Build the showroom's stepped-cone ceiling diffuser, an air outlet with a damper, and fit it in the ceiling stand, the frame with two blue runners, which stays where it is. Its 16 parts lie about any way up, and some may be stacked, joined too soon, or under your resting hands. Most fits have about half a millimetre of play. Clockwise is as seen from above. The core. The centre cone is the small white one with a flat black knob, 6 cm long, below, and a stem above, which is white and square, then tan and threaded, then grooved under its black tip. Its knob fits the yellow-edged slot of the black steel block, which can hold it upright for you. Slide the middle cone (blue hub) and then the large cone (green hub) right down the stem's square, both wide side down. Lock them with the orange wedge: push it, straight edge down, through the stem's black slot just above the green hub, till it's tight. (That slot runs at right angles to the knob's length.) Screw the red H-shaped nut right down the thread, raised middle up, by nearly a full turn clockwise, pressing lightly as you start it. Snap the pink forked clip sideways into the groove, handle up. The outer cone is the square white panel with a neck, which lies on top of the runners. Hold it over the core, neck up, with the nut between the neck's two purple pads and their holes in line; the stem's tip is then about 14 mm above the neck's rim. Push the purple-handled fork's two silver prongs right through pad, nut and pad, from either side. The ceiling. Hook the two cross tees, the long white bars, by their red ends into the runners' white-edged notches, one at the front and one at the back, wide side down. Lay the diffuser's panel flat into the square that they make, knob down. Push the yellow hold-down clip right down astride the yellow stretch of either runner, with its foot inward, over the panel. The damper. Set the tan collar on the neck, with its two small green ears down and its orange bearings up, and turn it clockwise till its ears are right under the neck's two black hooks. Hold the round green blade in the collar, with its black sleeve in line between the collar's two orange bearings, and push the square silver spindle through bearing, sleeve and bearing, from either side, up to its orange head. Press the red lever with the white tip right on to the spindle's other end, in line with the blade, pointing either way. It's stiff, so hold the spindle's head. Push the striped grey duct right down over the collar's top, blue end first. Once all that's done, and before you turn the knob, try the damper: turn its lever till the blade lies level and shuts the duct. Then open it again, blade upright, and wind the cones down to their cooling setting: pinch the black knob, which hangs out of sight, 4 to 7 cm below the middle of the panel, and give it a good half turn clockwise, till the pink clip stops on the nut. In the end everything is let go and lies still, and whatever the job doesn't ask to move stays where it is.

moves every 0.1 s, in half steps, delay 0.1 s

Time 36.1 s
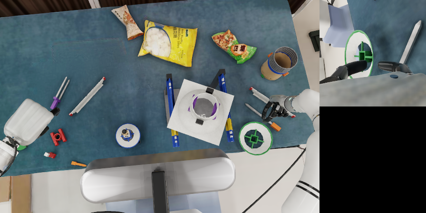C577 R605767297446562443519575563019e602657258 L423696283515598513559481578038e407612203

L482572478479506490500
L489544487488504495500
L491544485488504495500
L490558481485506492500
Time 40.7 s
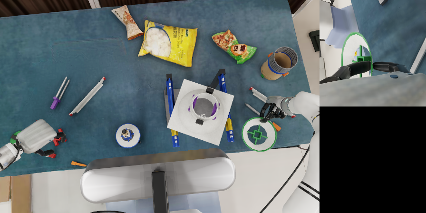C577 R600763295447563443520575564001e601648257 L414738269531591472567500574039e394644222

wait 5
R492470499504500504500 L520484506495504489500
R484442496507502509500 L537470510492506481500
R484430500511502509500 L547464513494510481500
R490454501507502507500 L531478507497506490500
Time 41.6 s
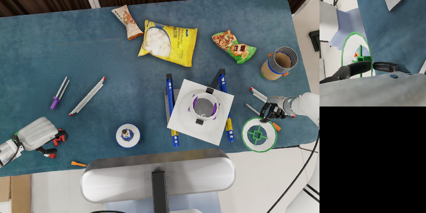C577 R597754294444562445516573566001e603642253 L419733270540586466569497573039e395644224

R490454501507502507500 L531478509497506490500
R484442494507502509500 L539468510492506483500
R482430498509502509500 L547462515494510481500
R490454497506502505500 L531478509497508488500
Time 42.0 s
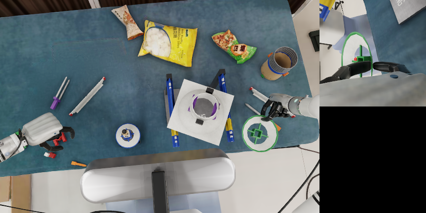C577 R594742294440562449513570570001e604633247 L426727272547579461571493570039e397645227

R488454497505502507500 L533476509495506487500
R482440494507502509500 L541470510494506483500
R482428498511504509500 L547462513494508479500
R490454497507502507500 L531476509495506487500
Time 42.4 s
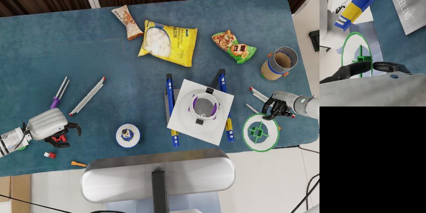C577 R591730293436561453510567573001e605626239 L434721273554571455572488568039e398647230

R490454497507502507500 L533476509497508488500
R484442494507502509500 L541468510494508483500
R482430498509502509500 L549462513494508479500
R488454499505502507500 L533476509497506488500
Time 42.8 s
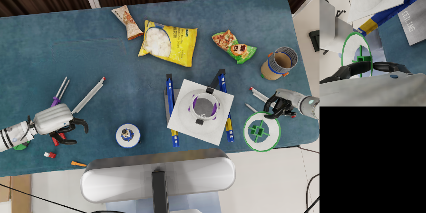C577 R588719293433560457508563577001e605621232 L441715275560562450573483566039e400649233

R488454497505502507500 L533476509497506488500
R484442494507502507500 L541468512494506483500
R482428496509502509500 L549464513494508479500
R488454497507502507500 L533476507495506485500
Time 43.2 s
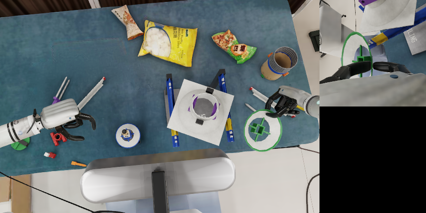C577 R585708292430559460505560580001e604616225 L449709277564553445574477564039e402652236

R488454497507502507500 L533476507495506487500
R484442496507502509500 L539468510494506483500
R482428498509502509500 L549462513494508479500
R488454499505502507500 L533476509497506486500
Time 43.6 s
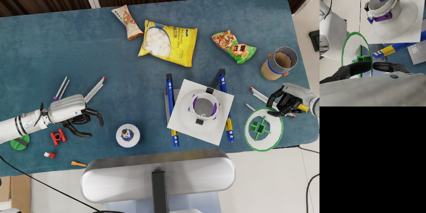C577 R581696291426557464503556583001e601612219 L456704279568542440573472562039e405655239

R476440498513502511500 L543468510496508481500
R461414492518502520500 L563452514489510473500
R446414495526500527500 L577442518489512469500
R440436492527498529500 L575444517489512469500
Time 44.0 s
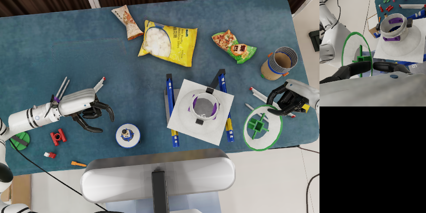C577 R574682290421552469495544589001e598608211 L467695282570526433571464560039e409660243

R444458497523500528500 L569448515491510471500
R454472501522500524500 L563454512490510475500
R464482500516502520500 L549464511492508479500
R464486500516502520500 L549464513494508479500
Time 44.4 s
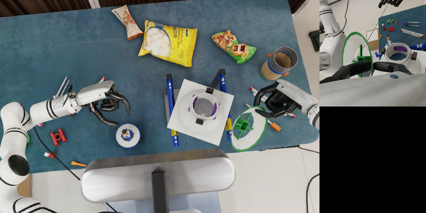C577 R563676288413543475486529595001e595606207 L479685284568508427568455559039e416665247

R458490498520498522500 L555460513490508477500
R460490498516500522500 L551464511492506479500
R454492499518498524500 L528484505497504492500
R442496498524496526500 L508496503
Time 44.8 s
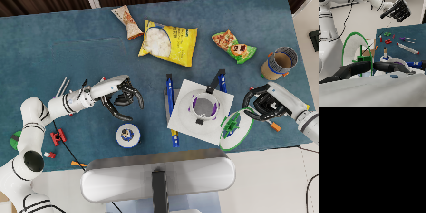C577 R554675287409536477480512597001e597608209 L487679286565495424564451558039e421668249

R436494496523496532500
R440494496523496534500
R440496498523496532500
R438496496523496532500
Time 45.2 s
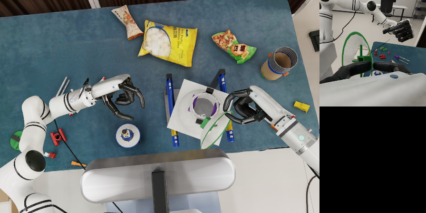C577 R540674286405521478475488596001e604616221 L487679287565496424564451558039e421669250

R438494496525496533500
R438494496525494533500
R438494496523494532500
R436496496523494530500
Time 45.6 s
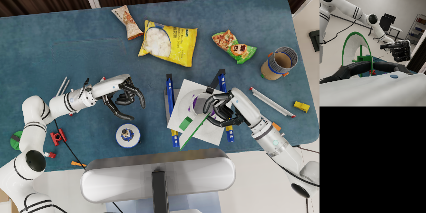C577 R527674284403506475475464590001e611635237 L487679287565496424565451558039e421669250

R436498498523494530500
R442500498520494526500
R454498497514494519500
R462498498511494515500
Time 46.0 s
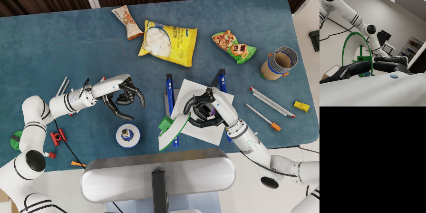C577 R515674284404493472479448583001e611657249 L487679287565496424565450558039e421669250

R468500501511496513500
R472500499509498509500
R478500500505498507500
R482500500505498507500
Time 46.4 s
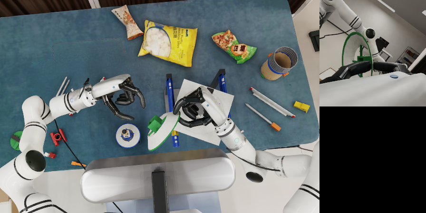C577 R509674284406488469481441579001e607667254 L487679287565496424565450558039e421669250

R486502501505498507500
R486500501504498504500
R486500501504498504500
R486502501504500504500
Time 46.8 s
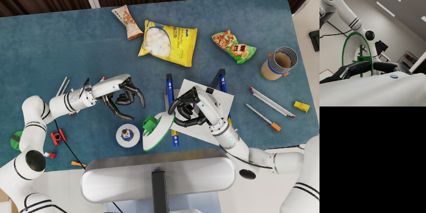C577 R506674284407486467482438577001e605671255 L487679287565496424565450558039e421669250

R490502499
R496500500
hold
hold
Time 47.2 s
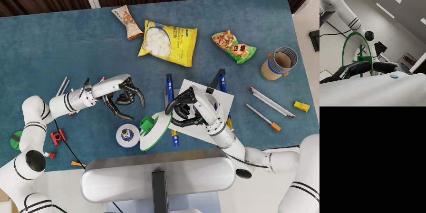C577 R506674284407485467483438577001e604673256 L487679286565496424564450558039e421667250

hold
L509498489
L516498481502502500500
L516496481
L513498487
L507500491500502502500
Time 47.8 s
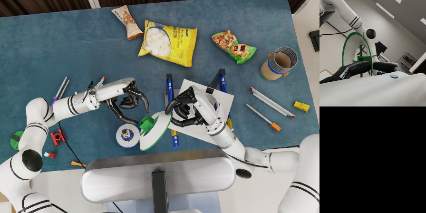C577 R506674284407485467483438576001e604673256 L490678283564496423565450557039e421665250

L505500492
L507500491
L509500491
L507500491
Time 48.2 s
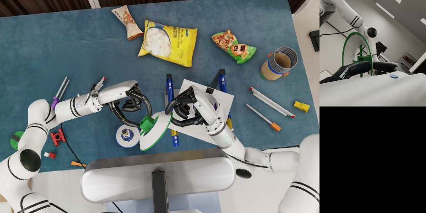C577 R506674284407485467483438576001e604673256 L492678281564497423566450556039e420663250

L505500494500500500490
L502500496500500500490
L500502498500500500465
L500502500500500500468
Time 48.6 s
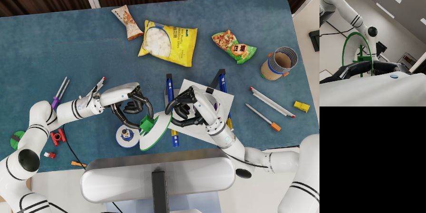C577 R506674284407485467483438576001e604673256 L493678280563496423566450556029e420662250

L500500502500500500477
L500500502500500500477
L500500500500498500477
L500500500
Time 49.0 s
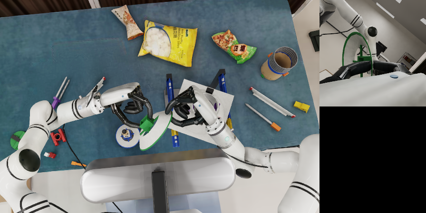C577 R506674284407485467483438576001e604673256 L493678280563496423566450556029e420662250

hold
hold
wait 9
R504500500500498500517
R506500503500498500517
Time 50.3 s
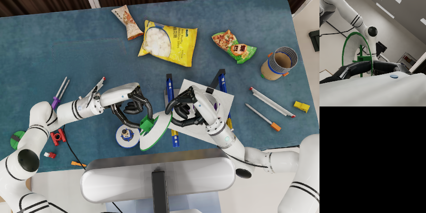C577 R506674284407485467483438577003e604673256 L493678280564496423565450557029e420661250

R506500503502500500510
R504500502
hold
hold
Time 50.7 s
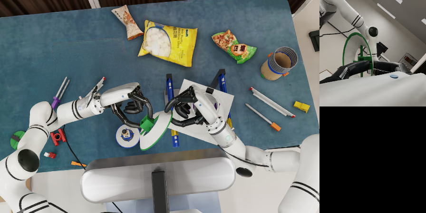C577 R506674284407485466482438576010e604672255 L493678280564496423565450557029e420661250

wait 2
R512500505
R520502506
R521504508
R518504506
R514502505
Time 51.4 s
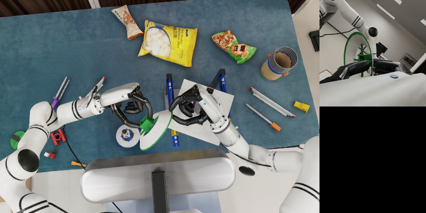C577 R510674285407485466483438576010e606672254 L493678280564496423565450557029e420661250

R514502505
R516502506
R514504505
R508502503
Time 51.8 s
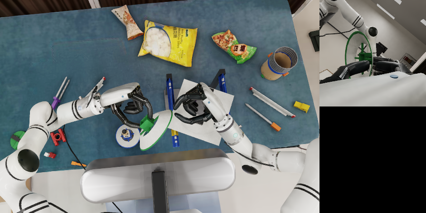C577 R512675286407485466483438576010e607671253 L493678280564496423565450557029e420661250

hold
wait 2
R528510503499502486500 L490522501509502511490
R556520503499504472500 L480544502518504522490
R552518505500504476500 L484542500514504519490
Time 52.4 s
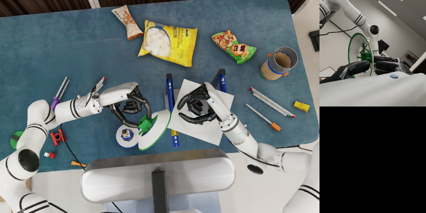C577 R518677287406494468478440577010e610665250 L491682281563506423570451553029e420662250

R550520505500502476500 L486542499514504519490
R560524504499504468500 L482550498518506524490
R552520507501506472500 L486540501514504519490
R550520505499504474500 L486540499516504520490
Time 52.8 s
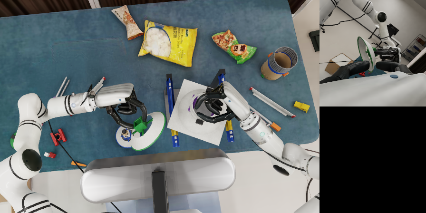C577 R529680288405511470469444577010e615652243 L487691281559523423577457546029e421663250

R560524504497502470500 L482550498520506522490
R552520507501504474500 L486540501514504519490
R550524505501504474500 L488540499514504519490
R558532504499502470500 L484546500518504522490
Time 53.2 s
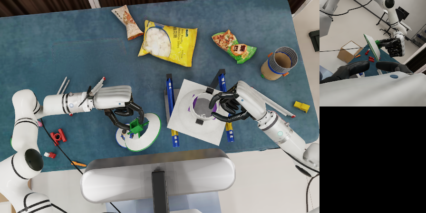C577 R541685289409530472460453578011e616641237 L483701281551543425585464538029e421663251

R554528505501504474500 L484538502516504520490
R550530505500504476500 L486538503514504519490
R556538505499502472500 L484542502518504522490
R554538505499504472500 L484542500516504520490
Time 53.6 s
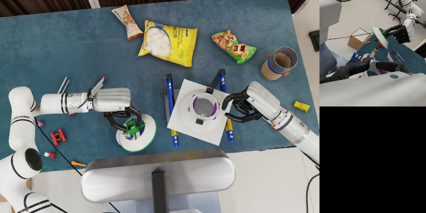C577 R551691290415545473454460579011e616636233 L480708281543557430590471532029e422661251

R550540503499504474500 L486536503514504519490
R552548503499502474500 L486540503514504521490
R556552505499504474500 L484540502516502522490
R532530503500502484500 L490524501509502513490
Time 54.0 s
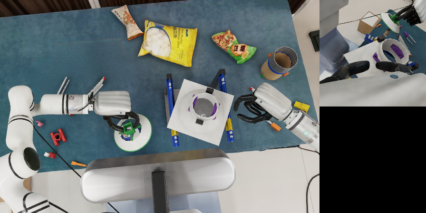C577 R561700290424560475449469581011e616634231 L477716281532570436594481527029e422656251

R530532503499502486500 L490522501509502511490
R540546504500502480500 L488534501515504515490
R548560505498504476500 L484540498514502519490
R532540503498502484500 L490524501509502515490
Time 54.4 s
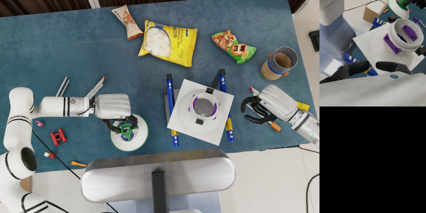C577 R568708291432569476447476581011e616634231 L474723281524578442596488524029e423652251

R532540501497502486500 L490524501509502515490
R540550504500502482500 L488534503514504517490
R546560503498502478500 L484540500514504519490
R530538501500502484500 L490524501509502513490
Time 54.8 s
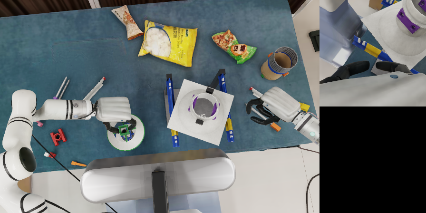C577 R576717292441577476445484582011e617636231 L471729282513585449598497521029e424647250

R530538501500502484500 L496508500503500506490
R540550504498502482500
R546556505498504480500
R532540501500502484500
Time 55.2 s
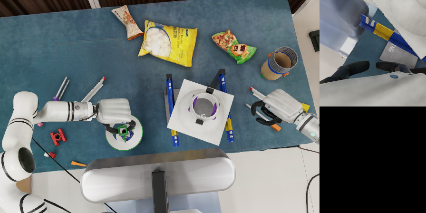C577 R584726292451584477445491583011e618638232 L471730282512586450598499522029e424645250

R524532500499502488500
R524530502499502488500
R524530502499502490500
R518524504499502492500
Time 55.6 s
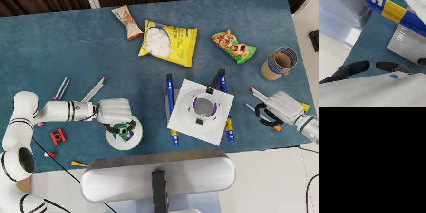C577 R589732293458588477445496584011e618640232 L471730282511586450598500521029e425645250

R514520501499502492500
R510514503501500494500
R508512503500500496500
R510512501
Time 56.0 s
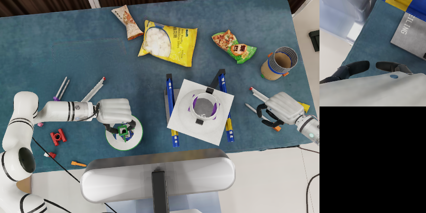C577 R591735293462589477446498584011e619641232 L471730282511586450598500521029e425645250

R510512501500500496500
R508512501501500494500
R506510503
R502504500
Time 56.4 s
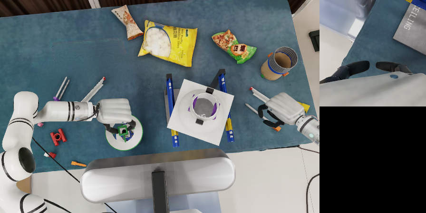C577 R593738293464591477446500584011e619641232 L471730282511586450598500521029e425645250

hold
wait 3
L502506500
L502512500500502500490
L502512498
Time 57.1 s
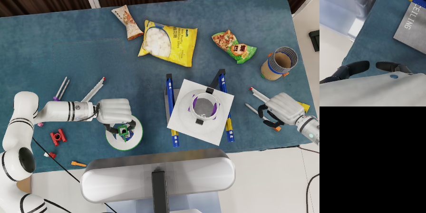C577 R593738293464591477446500584011e619642232 L471731282510586451598500521029e425646250

L500514496
L500514498
L500514498
L502514500
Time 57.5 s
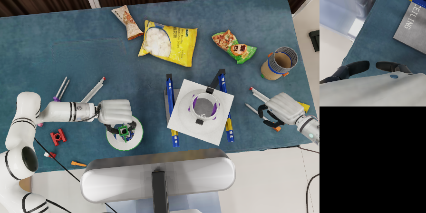C577 R593738293464591477446500584011e619642232 L471733282510586451598500520029e425648251

L502514500
L500514500
L500514500
L500516500
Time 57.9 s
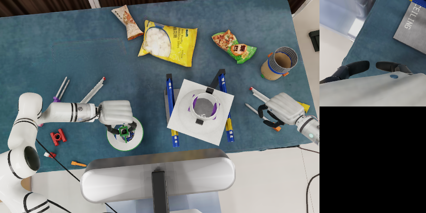C577 R593738293464591477446500584011e619642232 L471736282510586451598500520029e425650251

L502514498
L502514498
L502514500
L500514500
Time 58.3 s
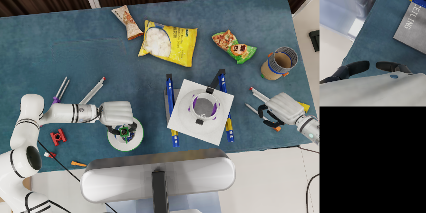C577 R593738293464591477446500584011e619642232 L471739282510586450598500520029e425653252

L500514500
L502514500
L502514500
L500514500
